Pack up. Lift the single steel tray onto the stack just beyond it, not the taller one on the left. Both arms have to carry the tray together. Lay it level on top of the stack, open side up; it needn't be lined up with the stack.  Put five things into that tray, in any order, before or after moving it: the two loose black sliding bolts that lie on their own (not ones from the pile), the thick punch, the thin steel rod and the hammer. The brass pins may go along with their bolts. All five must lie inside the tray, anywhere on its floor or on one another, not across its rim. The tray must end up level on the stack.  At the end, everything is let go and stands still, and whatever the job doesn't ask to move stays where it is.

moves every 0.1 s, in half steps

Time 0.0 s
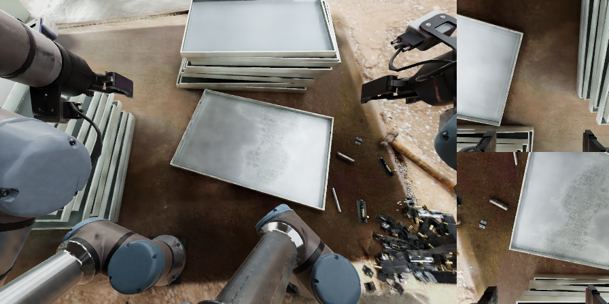C565 R582586321504588547400501507087 L429589332500589546400498504087

R504518501498502500460 L504514507500500500460
R508534502496502501460 L509526514500502500460
R518580504491506502460 L520562536502506499460
R525620508485508503490 L531594552502508499490
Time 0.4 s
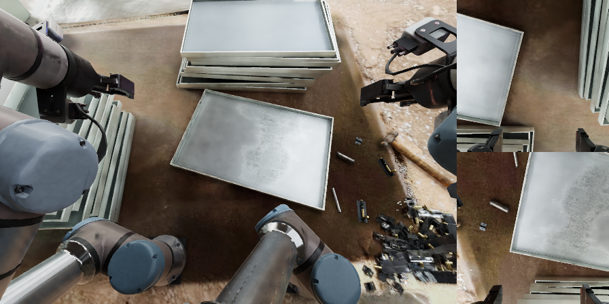C565 R583590322505589545400501508072 L430592334500589546400498505069

R535664510478514505461 L545630572504514499464
R540698512471518508475 L552658586505516497478
R542720512465522508489 L558676596507520497492
R544732513461524509493 L561688601507522497493
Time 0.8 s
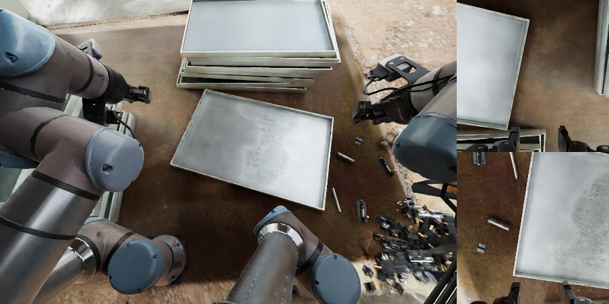C565 R588612323505593535401499515042 L436609344504588548401499511041

R542738512459524509500 L560694603507524497500
R543740510459524509500 L561698601507524497500
R541738510463522508500 L561700601507524496500
R539732509466520506500 L559702598507522496500
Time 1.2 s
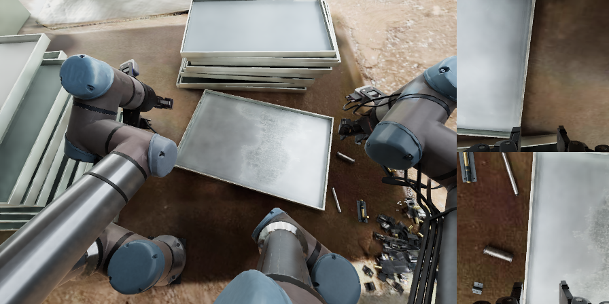C565 R593640325504598519403499524040 L443633357510586550402499521040

R531708507474516506500 L557698591507520496500
R525684506481510504500 L552692586507518497500
R518644502487506503500 L543672572504514499500
R512612501494504501500 L535654560502510499500
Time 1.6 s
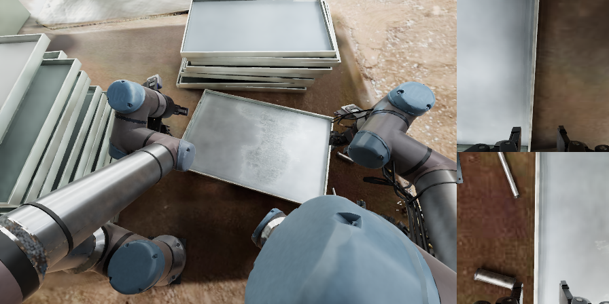C565 R597663326503600510404500529040 L450655368515585551404500528040

R506574499 L525624541502506500500
R504544499 L518596527
R502524500 L511564515
R500512500 L506540508
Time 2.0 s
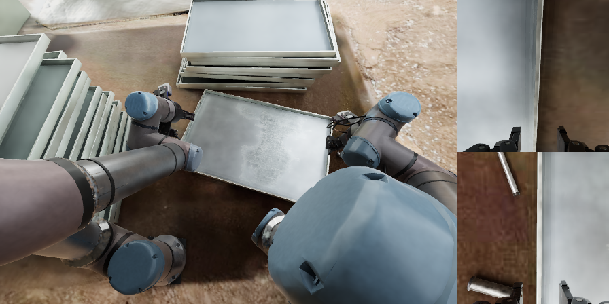C565 R597670326503600509405500530040 L452668372516584551405500530040

R500506500 L503522505
L501512502
L500506500
hold
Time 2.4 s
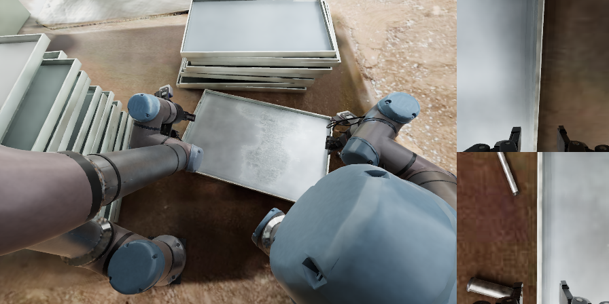C565 R597670326503600509405500530040 L452670372516584551405500530040

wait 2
R500514498 L500516500
R500528498 L500530498
R500550498 L500552498
R500568498 L500570498
R500570498 L500572498
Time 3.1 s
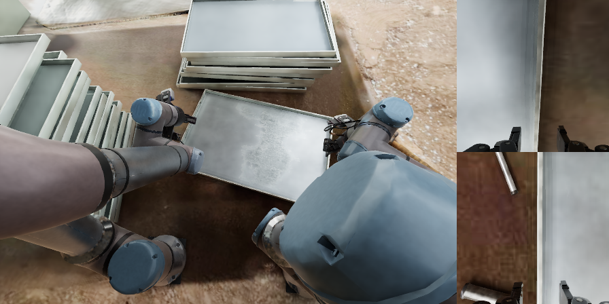C565 R597674326503600509405500530040 L452674372516584551405500530040

R500568498 L500568498
R500554500 L500556500
R500544500 L500546500
R500534500 L500534500
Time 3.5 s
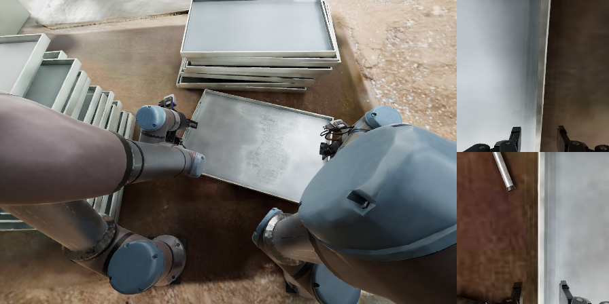C565 R597683326503600509405500530040 L452682372516584551405500530040

R500526500 L500528500
R500518500500500500460 L500520500500500500460
R502512500500500500460 L500514500500500500460
R502508500500500500460 L500508500500500500460
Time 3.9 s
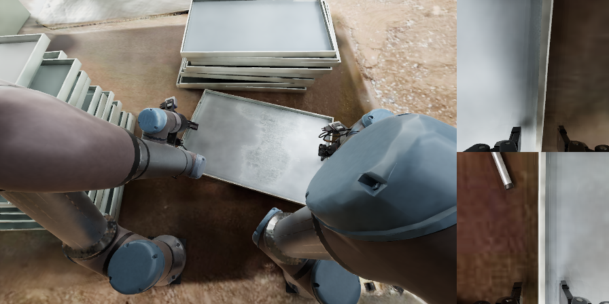C565 R597685326503600509405500530040 L452685372516584551405500530040

L500504500
R500502500500500500468 L500502500500500500471
R500500500500500500482 L500502500500500500485
R500500500500500502495
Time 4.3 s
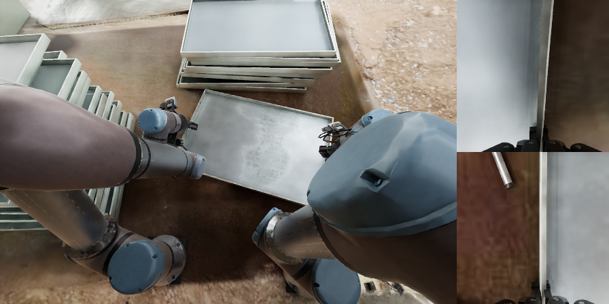C565 R597685326503600508405500530005 L452685372516584551405499530004

R500500500500500502495 L500502500500500500495
R500488502500498502495 L500488498498500500495
R500476502 L499476496
R498446510500496500495 L495448488498496500495
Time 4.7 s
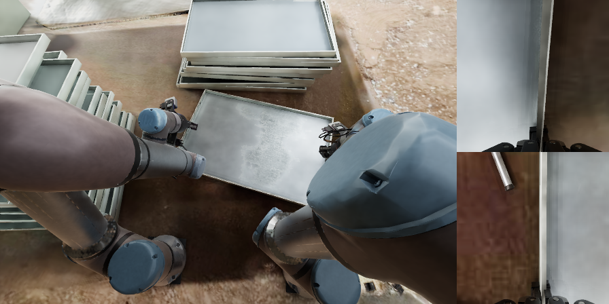C565 R597685325502600508405500530005 L452685372516585551405499530004

R498420518502492499495 L490420483500494498495
R497398528502490499495 L483398475502490499495
R494384534502486499495 L477384468502486499495
R495386538502486499495 L477386466502486499495
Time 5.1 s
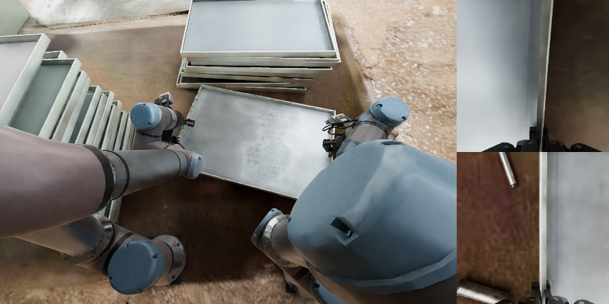C565 R597676327502600508404500528005 L451676370514585551404500527004

R495390538504486499495 L477392466502486499495
R494410534502488499495 L482412471502488499495
R496426528502490500495 L485428476502490499495
R497450520502492500495 L491452486502494500495
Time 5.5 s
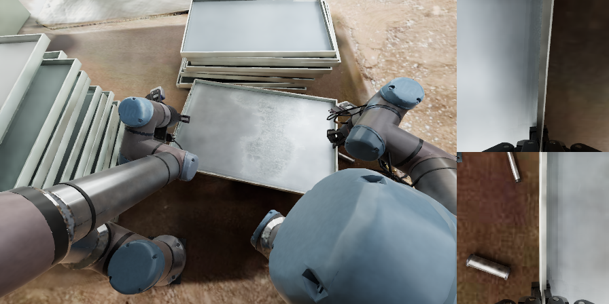C565 R596663332502600509402500522005 L448663365512584553402500522004

R499468514 L494470490
R498480508 L497482495
R499488506 L499490498
R499492504 L500494498
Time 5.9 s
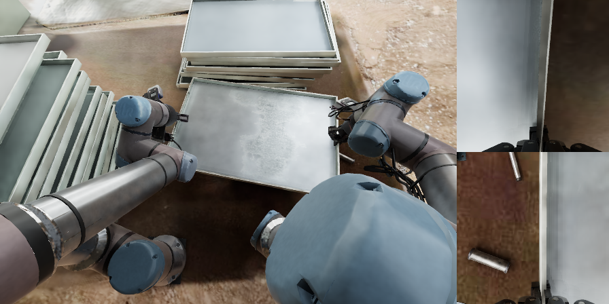C565 R596661333502600509402500521005 L447661365511584553402500521004

R499494504 L500494500
R501494504 L502496500
R501494504 L502496500
R500482508 L499484498500498498495
R499472514502496499495 L497472495500496498495
R498446526502492499495 L492444490502492499495
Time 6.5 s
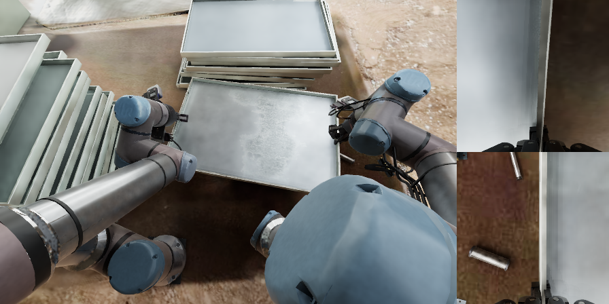C565 R596660333502600509402500520005 L447660364511584553402500520004

R497422538502490499495 L489420487502490499495
R499400555504486499495 L490398489504488499495
R499386566504486499495 L489384493504486499495
R501380576504486501495 L493378504504486499495
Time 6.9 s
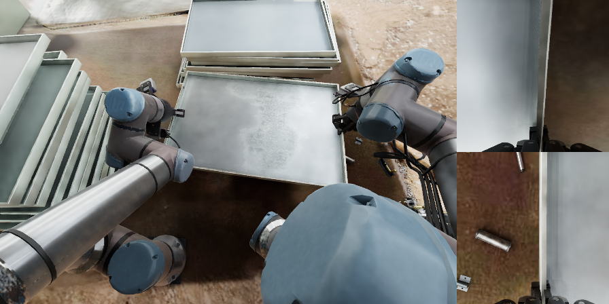C565 R596649339502599511401500515005 L446649363508583555401500515004

R503380585504486501495 L495376513504486499495
R504384597502488500495 L498378533504488499495
R505386608502488500495 L501380548502488499495
R509394627500490500495 L504388577502490499495
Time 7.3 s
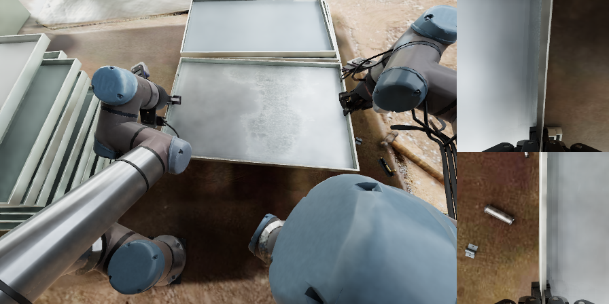C565 R597637349501599512401500510005 L445637365506583556401500510004

R509400644500492500495 L507394602500492500495
R511418663 L511412638
R513432678498498500495 L514426668498498500495
R515452682496502499495 L517448691498502500495
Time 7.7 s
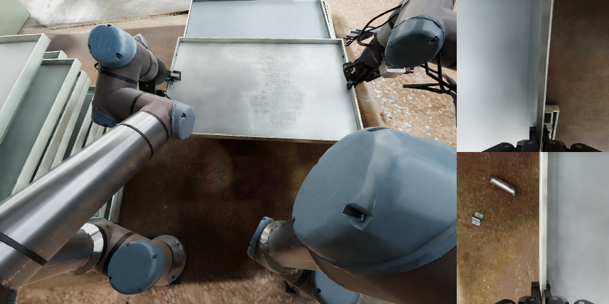C565 R598625367501599512400500507005 L446625378504583556400500507004

R515468682496504501495 L519464708496504499495
R514482674496508501495 L521480717496508499495
R514492666496510501495 L520490720496510499495
R513500655498512501495 L521500723498512500495
